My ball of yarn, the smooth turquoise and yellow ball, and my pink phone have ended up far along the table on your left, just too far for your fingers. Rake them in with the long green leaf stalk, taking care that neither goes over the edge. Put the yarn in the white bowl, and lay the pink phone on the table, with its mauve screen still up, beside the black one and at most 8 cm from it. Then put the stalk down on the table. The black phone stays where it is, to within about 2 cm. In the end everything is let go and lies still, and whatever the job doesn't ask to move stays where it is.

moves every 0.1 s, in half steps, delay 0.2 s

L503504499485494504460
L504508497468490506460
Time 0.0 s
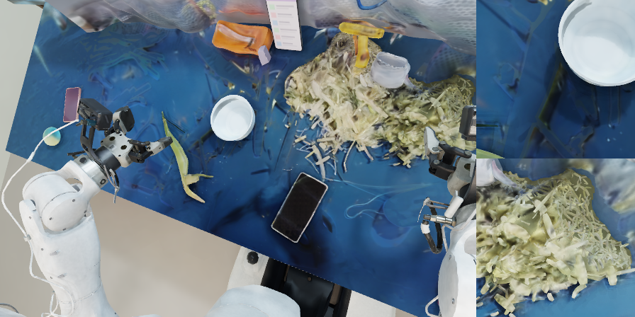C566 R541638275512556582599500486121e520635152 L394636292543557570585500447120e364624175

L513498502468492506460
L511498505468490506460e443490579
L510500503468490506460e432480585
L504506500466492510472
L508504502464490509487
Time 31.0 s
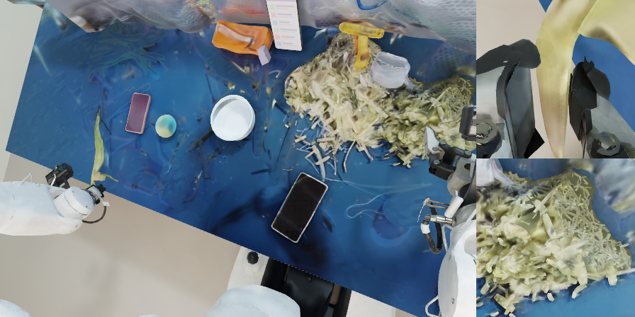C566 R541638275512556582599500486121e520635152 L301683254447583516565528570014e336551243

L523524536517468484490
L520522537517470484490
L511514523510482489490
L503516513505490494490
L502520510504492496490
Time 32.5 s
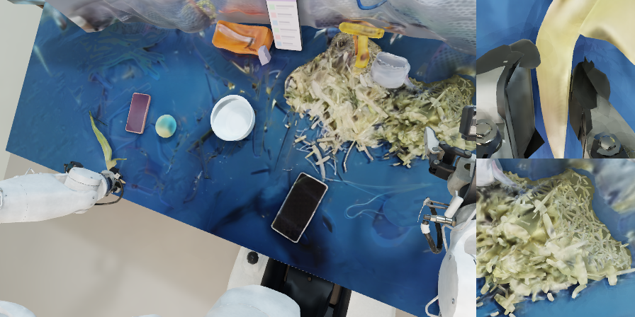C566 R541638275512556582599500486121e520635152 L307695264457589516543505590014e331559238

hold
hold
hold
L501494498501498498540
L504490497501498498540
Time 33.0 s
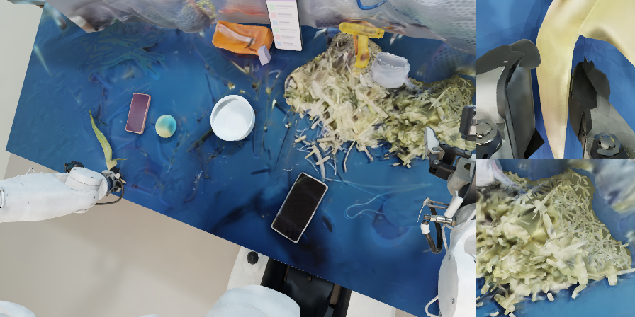C566 R541638275512556582599500486121e520635152 L307695264457589516543505590017e331558237

L524456496500500500540
L525458499500500500540
L544444506502498496540
L554430526500500500540
L569426559501502498527
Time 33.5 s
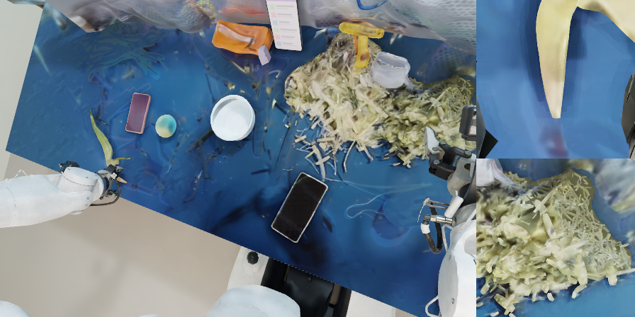C566 R541638275512556582599500486121e520635152 L311686262457589515542506591083e330553235

L565442563501508498513
L554460553501512498500
L551478545497522496500
L551488545496532496500
L549496542496536496500
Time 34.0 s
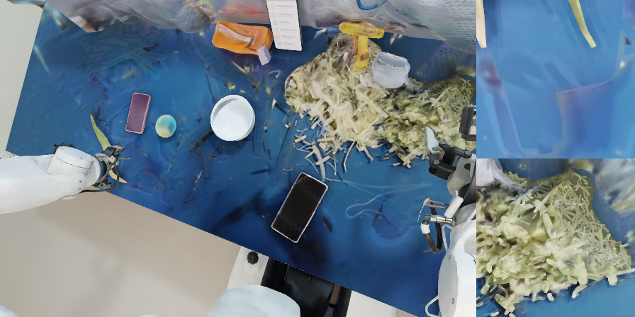C566 R541638275512556582599500486121e520635152 L326673276460590518551505586109e335542239

L546500538494538495500
L543502539494538495500
L542500541496538496500
L541500538496538496500
L540502540493538496500
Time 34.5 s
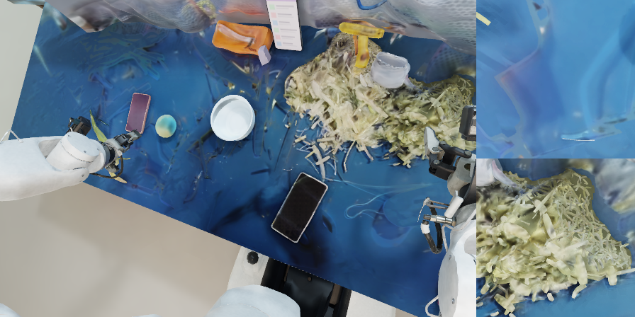C566 R541638275512556582599500486121e520635152 L339673287473593526578505563109e341540245

L542502541493538496500
L541500543496536496500
L522500524497520496500
L517500520498518499500
L523502520496522498500
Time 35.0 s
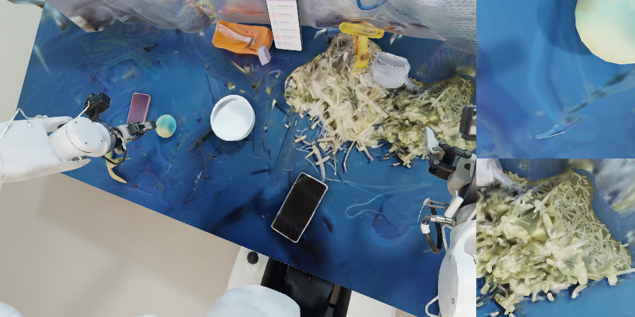C566 R541638275512556582599500486121e520635152 L350673297485595528593504537109e349539251

L526502524496522498500
L514502516498514499500
L512500512498510499500
L512500512498510499500
L512500512499510497500
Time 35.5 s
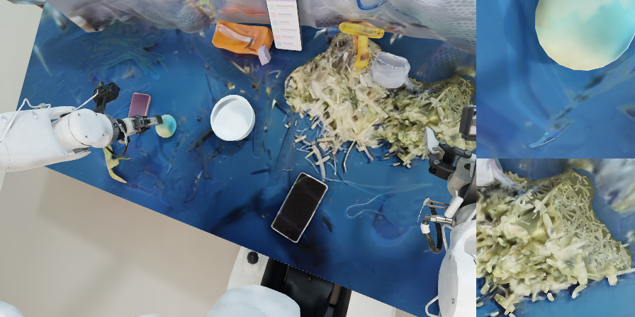C566 R541638275512556582599500486121e520635152 L355674302491596527598503520109e352539254

L509502509498510499500
L507502508500508500500
L509500509500508500500
L507500508498508499500
L505500507
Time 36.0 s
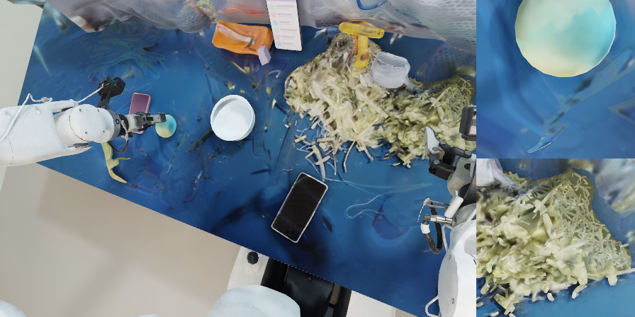C566 R541638275512556582599500486121e520635152 L358674304494596527599502513109e354539255

hold
hold
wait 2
L500530500
L502554501
L500544496
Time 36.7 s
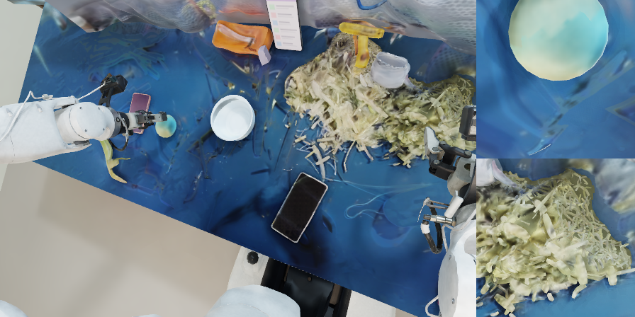C566 R541638275512556582599500486121e520635152 L359676305495596527599502511109e355541256

L499536497
L500536500
L501536498
L501528498
L500520500e496520500
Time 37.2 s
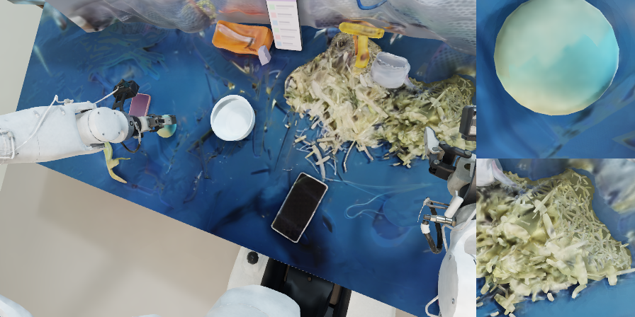C566 R541638275512556582599500486121e520635152 L359687304495596526599502511109e357550259

L500516500e494518499
L498516499
L496514498
L497512501
L499512502
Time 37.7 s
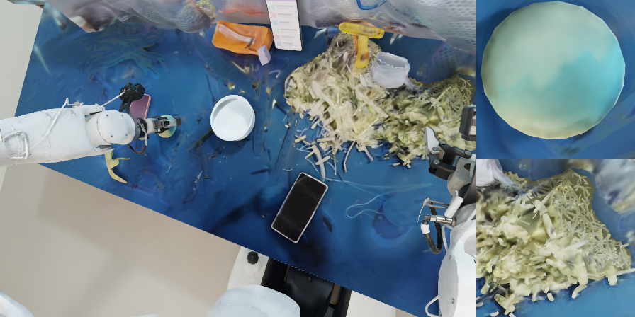C566 R541638275512556582599500486121e520635152 L359691304495596526599502511109e357554260

L499512502
L500508500
hold
hold
hold
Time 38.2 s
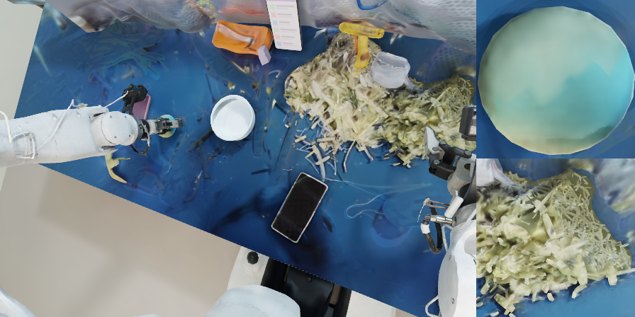C566 R541638275512556582599500486121e520635152 L359693304495596526599502511109e357556260

hold
L499500502500502500460
L499500502500502500460
L498500499500500500460
L499500497500500500460
L499500497500500500460
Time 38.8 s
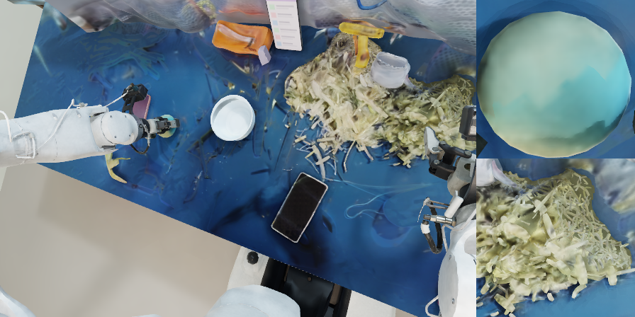C566 R541638275512556582599500486121e520635152 L359693305496596526599502510068e357556260

L499500497500500500460
L500500500500500500460
L500500500500500500460
hold
hold
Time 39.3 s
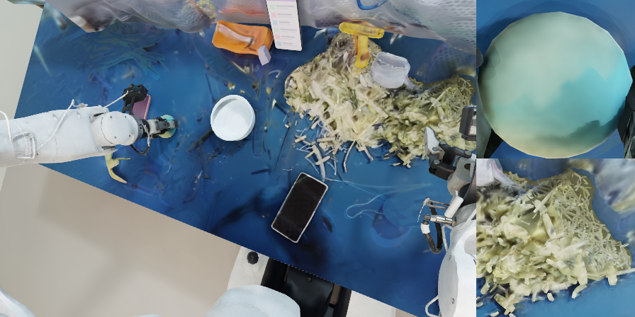C566 R541638275512556582599500486121e520635152 L359692304495596526599502511061e358553260

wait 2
L527466500
L555432498
L587422505
L598428504
L592442503e505464494
L579452503e501476494
L574466499499502497490
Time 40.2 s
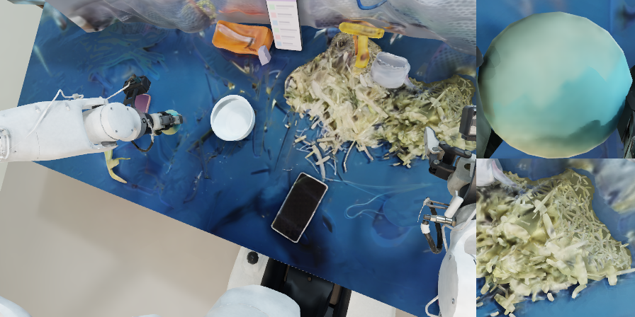C566 R541638275512556582599500486121e520635152 L377677304494596526599503511061e360544260

L576472500
L576482500498504499490
L575490501498506499490
L576498500498506499490e526514515
L574502499498506499490e526520515
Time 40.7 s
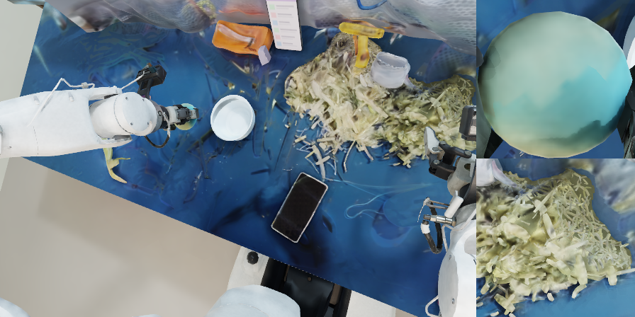C566 R541638275512556582599500486121e520635152 L397671304496597525600502508061e366541261

L577504498496506498490
L575504497496506500490
L572518500
L564532500498504499490
L537524498e518530509
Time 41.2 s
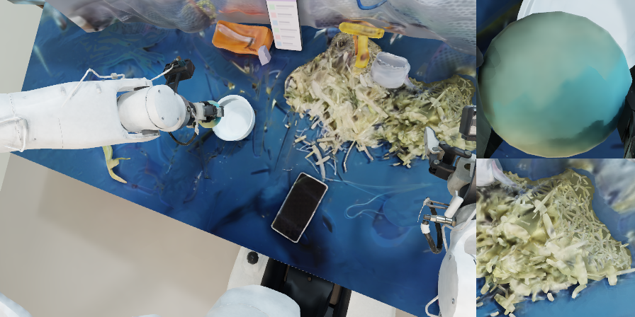C566 R541638275512556582599500486121e520635152 L414672303497597523600502504061e373545265

L516530499e504534506
L506540501
L504542497
L504530500
L504524500
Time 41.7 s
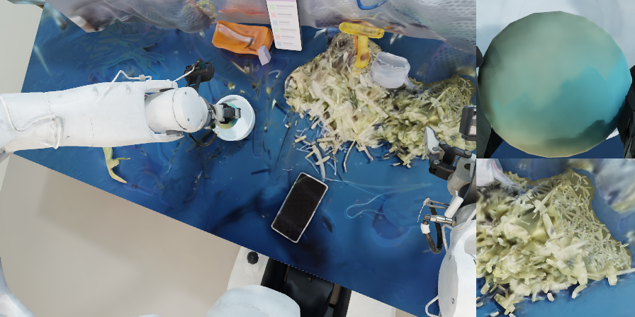C566 R541638275512556582599500486121e520635152 L418681303497597522600502503061e378553267

L505520503
L504518502
L504514502
L504512502
L504512502
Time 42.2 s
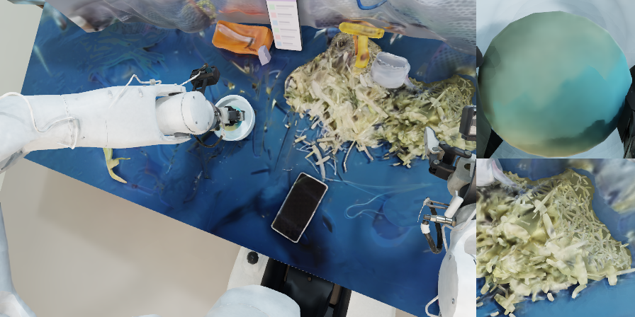C566 R541638275512556582599500486121e520635152 L419686303497598522600502503061e380557268

L504512502
L504512502
L504508502
L504502502
hold
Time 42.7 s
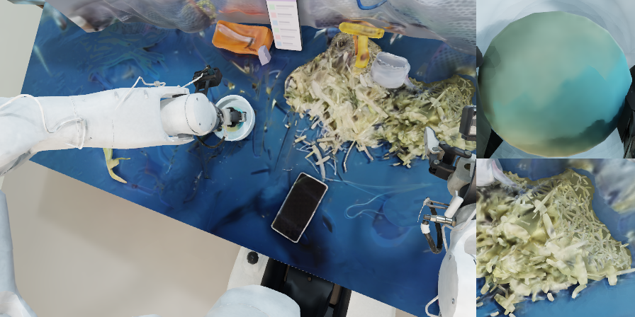C566 R541638275512556582599500486121e520635152 L419688303497598522600502503061e381559268

hold
hold
hold
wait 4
L500498500498500499514
L500496500498500499510
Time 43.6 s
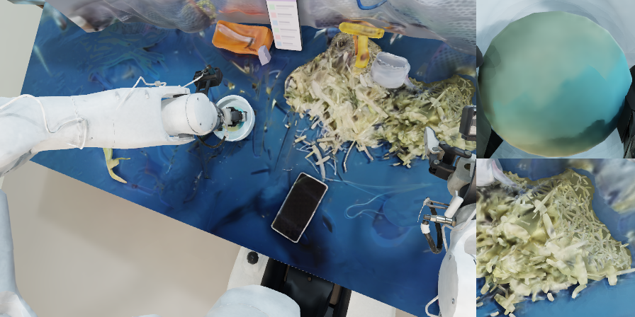C566 R541638275512556582599500486121e520635152 L419688303497597522600502503061e381558268

L493452501500500500507
L487408503
L454408511
L423430516e418448471
L412462512500502500500e424474474
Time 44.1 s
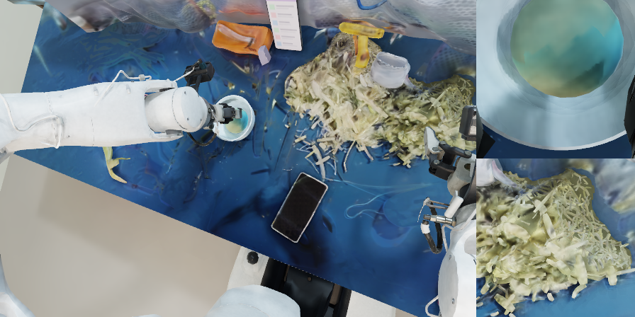C566 R541638275512556582599500486121e520635152 L416675304498598522600501502070e375550266

L426482510
L429500508500504500500
L429508509500506500500
L424512509499504502500
L425512512501504503500e458512481
